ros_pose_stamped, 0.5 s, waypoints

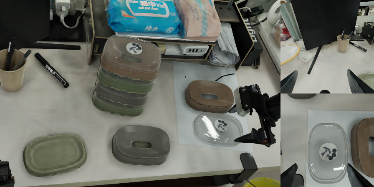R 337 -302 60, 13 50 -85, 99 -16 5, 84. L 244 328 142, 98 12 -13, 12 -99 -4, 88. Camera -105 192 772, 59 -27 -76, -17 -96 21
right_pose: {position: {x: 0.3367, y: -0.3022, z: 0.0595}, orientation: {x: -0.730, y: -0.627, z: -0.220, w: 0.156}}
right_gripper: {position: 0.0837}
left_pose: {position: {x: 0.2437, y: 0.3284, z: 0.1424}, orientation: {x: -0.750, y: -0.032, z: -0.659, w: 0.055}}
left_gripper: {position: 0.0878}

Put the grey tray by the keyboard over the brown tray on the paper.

right_pose: {position: {x: 0.3346, y: -0.2411, z: 0.0673}, orientation: {x: -0.728, y: -0.640, z: -0.230, w: 0.091}}
right_gripper: {position: 0.0752}
left_pose: {position: {x: 0.2437, y: 0.3283, z: 0.1426}, orientation: {x: -0.750, y: -0.032, z: -0.659, w: 0.055}}
